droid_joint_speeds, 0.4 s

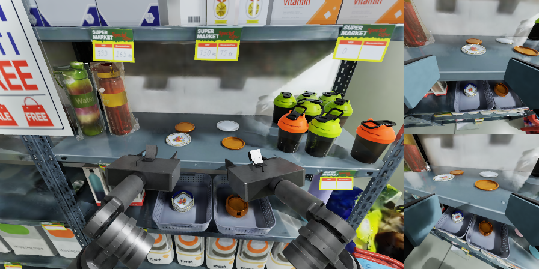R joints 135 -105 36 111 -19 -92 -142, 500 -116 432, 91 29 -29, 30 -95 -1, 82. L joints -114 -112 158 -115 49 97 -38, 518 123 438, 95 -12 -28, -13 -99 -1, 82. Torso joints 148. Base. Camera 62 2 777, 86 0 -50, 0 -100 0

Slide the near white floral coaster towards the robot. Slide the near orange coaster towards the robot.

[0.00, 0.00, 0.00, 0.00, 0.00, 0.00, 0.00, 0.00, 0.00, 0.00, 0.00, 0.00, 0.00, 0.00, 0.00, 0.00, 0.000, 0.047, -0.014, 0.002]
